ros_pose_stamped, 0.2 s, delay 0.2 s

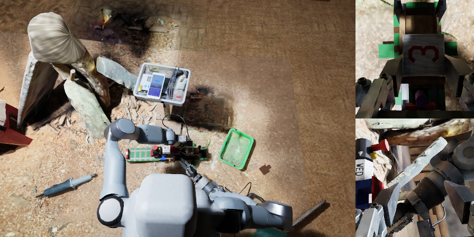R 289 -46 287, 71 71 0, 12 -12 98, 57. L 401 -105 142, -3 -49 -87, -100 -3 4, 45. Camera 25 -30 1568, 40 1 -92, 3 -100 0
right_pose: {position: {x: 0.2886, y: -0.0456, z: 0.2872}, orientation: {x: 0.327, y: 0.627, z: 0.675, w: 0.211}}
right_gripper: {position: 0.0569}
left_pose: {position: {x: 0.4006, y: -0.1047, z: 0.1424}, orientation: {x: 0.697, y: -0.671, z: 0.166, w: 0.191}}
left_gripper: {position: 0.0451}

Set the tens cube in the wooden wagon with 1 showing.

right_pose: {position: {x: 0.2884, y: -0.0456, z: 0.2873}, orientation: {x: 0.327, y: 0.627, z: 0.674, w: 0.211}}
right_gripper: {position: 0.0576}
left_pose: {position: {x: 0.4004, y: -0.1033, z: 0.1407}, orientation: {x: 0.697, y: -0.672, z: 0.164, w: 0.188}}
left_gripper: {position: 0.0576}
